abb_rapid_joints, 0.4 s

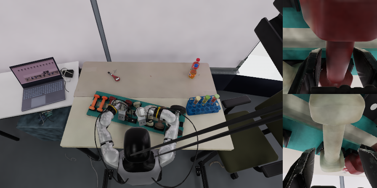R joints -96 -36 81 10 -36 -32 60, 345 -6 94, 44 10 -89, -23 97 0, 59. L joints -100 37 -99 41 51 -52 -18, 390 90 53, 33 -11 -94, 30 95 -1, 42. Camera -126 -12 1092, 53 -2 -85, -4 -100 -1
T_ROB_R: MoveAbsJ [-95.7,-36.3,81.3,10.2,-36.4,-32.3,60.1], vmax, fine, tool0;
T_ROB_R: g_MoveTo 59.3;
T_ROB_L: MoveAbsJ [-99.7,37.1,-99.5,41.1,51.5,-52.3,-18.1], vmax, fine, tool0;
T_ROB_L: g_MoveTo 42.4;

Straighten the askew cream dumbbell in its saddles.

T_ROB_R: MoveAbsJ [-92.2,-30.1,84.9,20.8,-44.1,-31.9,52.0], vmax, fine, tool0;
T_ROB_R: g_MoveTo 55.4;
T_ROB_L: g_MoveTo 43.4;
